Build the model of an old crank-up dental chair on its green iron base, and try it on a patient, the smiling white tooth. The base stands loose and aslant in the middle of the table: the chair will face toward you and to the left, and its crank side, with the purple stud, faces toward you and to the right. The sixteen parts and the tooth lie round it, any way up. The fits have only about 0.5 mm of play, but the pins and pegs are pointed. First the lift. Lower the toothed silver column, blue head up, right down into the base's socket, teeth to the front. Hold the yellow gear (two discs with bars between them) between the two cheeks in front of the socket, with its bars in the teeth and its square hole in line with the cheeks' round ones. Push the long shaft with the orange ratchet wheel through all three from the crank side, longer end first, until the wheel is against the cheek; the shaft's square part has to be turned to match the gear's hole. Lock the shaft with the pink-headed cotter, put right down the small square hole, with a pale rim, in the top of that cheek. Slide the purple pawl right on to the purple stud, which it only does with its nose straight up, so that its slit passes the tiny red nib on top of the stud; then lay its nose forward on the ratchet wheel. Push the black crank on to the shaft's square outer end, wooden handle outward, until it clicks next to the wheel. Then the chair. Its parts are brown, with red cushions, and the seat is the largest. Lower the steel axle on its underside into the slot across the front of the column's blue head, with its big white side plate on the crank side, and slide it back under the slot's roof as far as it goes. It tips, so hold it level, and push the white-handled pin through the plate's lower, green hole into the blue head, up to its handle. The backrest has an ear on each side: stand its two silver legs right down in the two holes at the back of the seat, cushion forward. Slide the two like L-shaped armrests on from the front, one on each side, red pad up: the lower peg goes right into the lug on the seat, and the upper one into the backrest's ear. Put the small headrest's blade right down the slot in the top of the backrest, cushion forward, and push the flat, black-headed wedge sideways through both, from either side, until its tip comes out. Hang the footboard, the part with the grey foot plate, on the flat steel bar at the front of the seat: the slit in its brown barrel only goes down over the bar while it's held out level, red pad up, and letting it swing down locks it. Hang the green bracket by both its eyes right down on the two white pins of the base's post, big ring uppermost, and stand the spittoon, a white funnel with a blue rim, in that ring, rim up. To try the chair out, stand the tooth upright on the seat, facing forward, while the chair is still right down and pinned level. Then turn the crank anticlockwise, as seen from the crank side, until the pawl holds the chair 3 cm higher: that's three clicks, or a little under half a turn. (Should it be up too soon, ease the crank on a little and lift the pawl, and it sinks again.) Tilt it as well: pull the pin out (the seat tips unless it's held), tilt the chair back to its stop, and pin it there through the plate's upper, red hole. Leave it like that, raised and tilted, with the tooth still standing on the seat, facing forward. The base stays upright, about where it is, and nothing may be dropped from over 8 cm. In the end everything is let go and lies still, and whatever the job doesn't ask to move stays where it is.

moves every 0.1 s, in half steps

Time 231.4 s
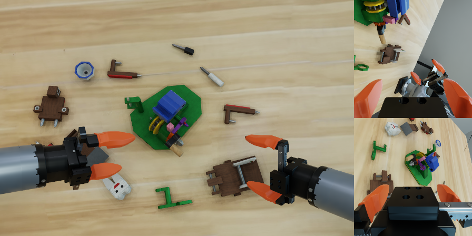C573 R532651275434565539510559420090 L478636273585546525466585459085

R524520503486500496500 L521498495489496491500
R524522503484500496500 L519500492489496493500
R524520505486500496500 L519498494489496493500
R522522505487500494500 L521498495487496490500
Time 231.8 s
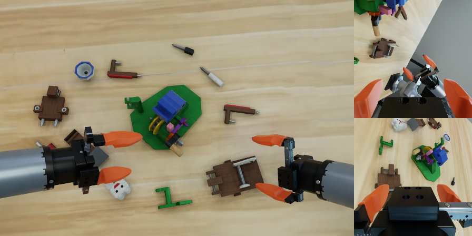C573 R537655275436570531513550414090 L482635272587542525474583451085

R518526502485502494500 L521498495487498490500
R518526502482502496500 L521500493487498490500
R518526502482500496500 L521500493487496490500
R514520504488502497500 L515502494489498493500
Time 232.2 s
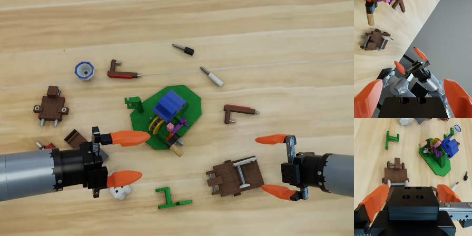C573 R540660275438575523514539409090 L486633271590537524482580443085

R512522502489502495500 L515500496489498493500
R514526498485500494500 L519500494487496490500
R514528500483498494500 L521500493485496490500
R514528502483500494500 L521502495485498490500
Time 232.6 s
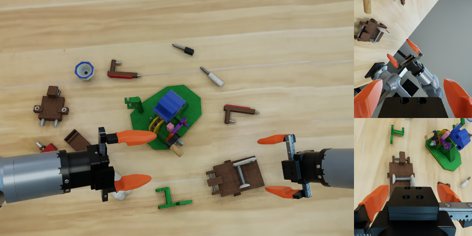C573 R543665275441580514516529406090 L490632271592533523490575435085

R510518501488502497500 L512502498491498493500
R508518499489500495500 L513504496489498495500
R508524499487498492500 L517500496487498492500
R508526501485498494500 L517502496487498490500
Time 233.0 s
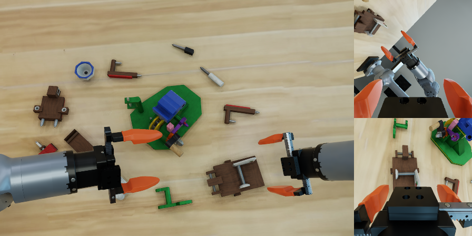C573 R545670275445583507518520404090 L493632270593529523496570429085

R508524499487498494500 L515504496487498492500
R508520499489498495500 L513504496489500495500
R506518497491498495500 L510502497491500495500
R504518499491498495500 L508504497491498495500
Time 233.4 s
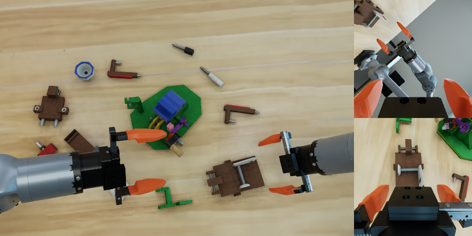C573 R546674275448585499520511403090 L495631270594525522500565424085

R502518498490496497500 L508502497491498495500
R502516498492496497500 L508504497491500495500
R504514499494498497500 L508504497493500495500
R504512499494498497500 L508504497492500497500
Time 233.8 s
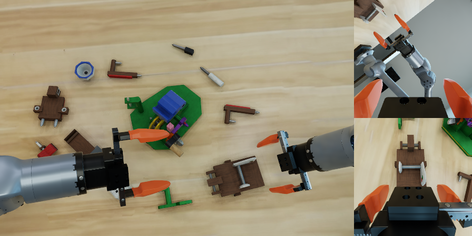C573 R547677275450586494522507403090 L496631270595523521503560420085

R502512498494498497500 L506504499494500497500
R500510498494500497500 L506502499
R501510496 L506504499496500499500
R500510498498498498500 L506502499494500499500
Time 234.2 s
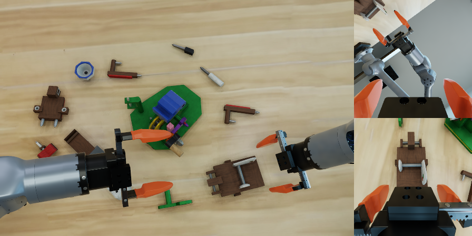C573 R547678275451587492523504403090 L497631270595522521505558419085

R501510496 L508502499
R499510496496498498500 L508502501498500498500
R499512496 L508500501496500498500
R499512496 L506504499
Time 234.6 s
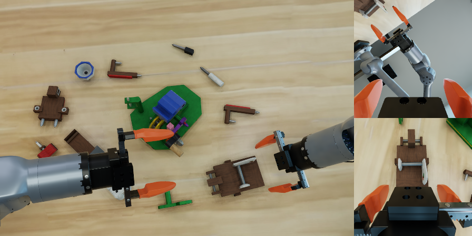C573 R547680275452587490524502403090 L499631270595521521506556417085

R501512496498498498500 L508502499496500498500
R501512494496496498500 L508502499
R499510496 L506506499
R499506496 L504504499
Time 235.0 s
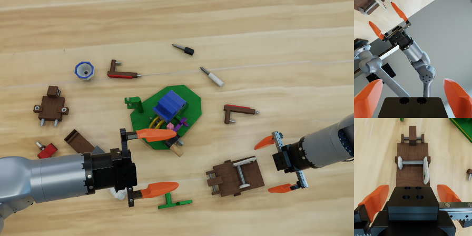C573 R547682275453587489525501403090 L500631270596520521506555417085

R499502496
R499500496
R499500496
R499502496
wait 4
R498506500
R496510499
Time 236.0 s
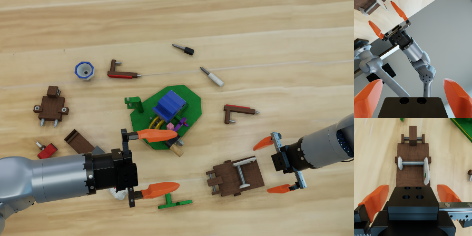C573 R546683275453587488525501403090 L500632270596521521506555417085

R494512497
R494512499
R498508500
R500508498
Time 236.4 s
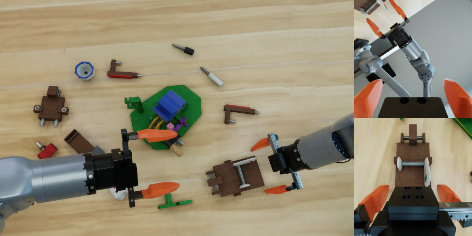C573 R545685275453587488525501403090 L500632270596521521506555417085

R498508500
R498510500
R498510500
R498510498
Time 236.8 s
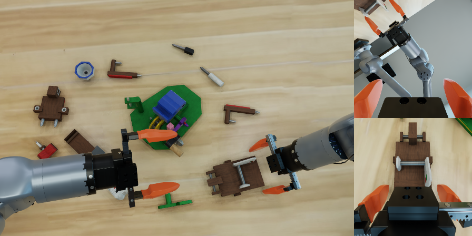C573 R545687275453587488525501403090 L500632270596521521506555417085

R498506498
R498506498
R498508500
R498510500
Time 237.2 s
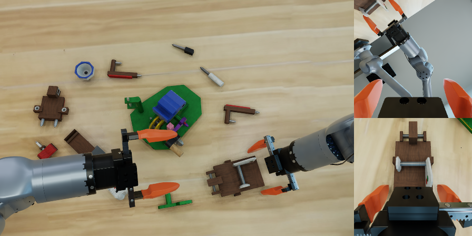C573 R544688274453587488525501403090 L500632270596521521506555417085

R498510500
R500510500
R500508500
R500504500500500500468
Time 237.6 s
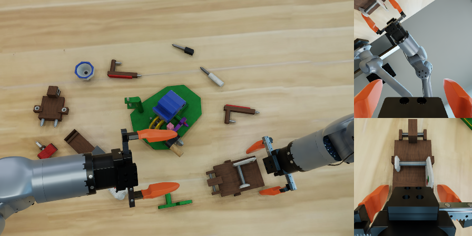C573 R544690274453587488525501403083 L500632270596521521506555417085

R502502500500500500468
R502500500500500500482
R502500500500500500487
R502500500500502500487
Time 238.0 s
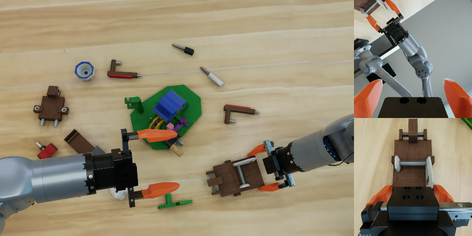C573 R544690274453587488525501403072 L500632270596521521506555417085

R502500500500502500487
hold
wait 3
R500488500
R500476500
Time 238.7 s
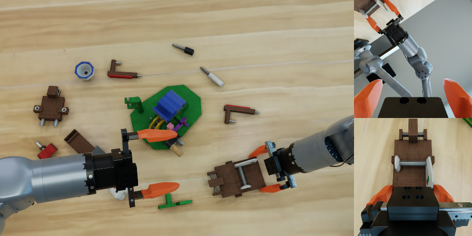C573 R544689273453587488525500403072 L500632270596521521506555417085

R495468505
R495478505
R493478505503504508490
R491472505504508517490
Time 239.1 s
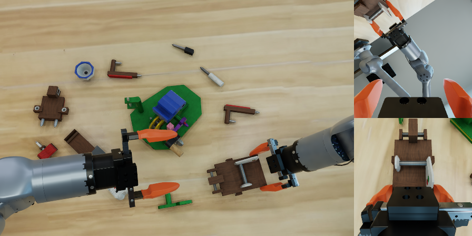C573 R543684274449585490523502403072 L500632270596521521506555417085

R491470505506510519490
R491470505506510519490
R491470505506510519490
R491470505508508517490
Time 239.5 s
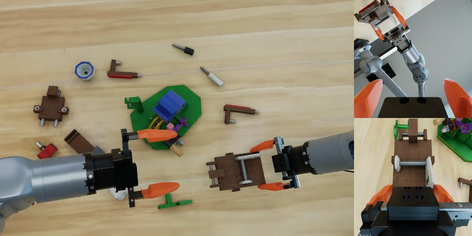C573 R542678275437578497515508401072 L500632270596521521506555417085

R492474503506506515490
R491474505506504515490
R489472505508504515490
R489470505510504515490
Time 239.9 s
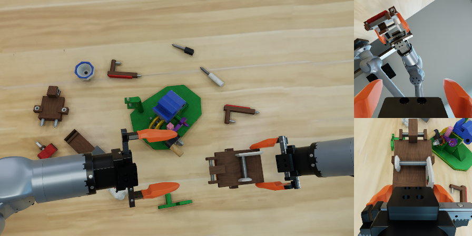C573 R540672276429571503510515402072 L500632270596521521506555417085

R489470505510502515490
R492478503507502511490
R492478503507502509490
R487474504511500511490
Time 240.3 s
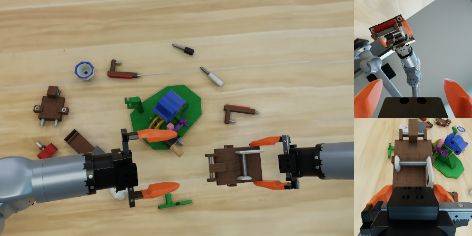C573 R538667276424564508507521403072 L500632270596521521506555417085

R485472504510498513490
R486472502511498511490
R487472504511500511490
R486472502511498511490
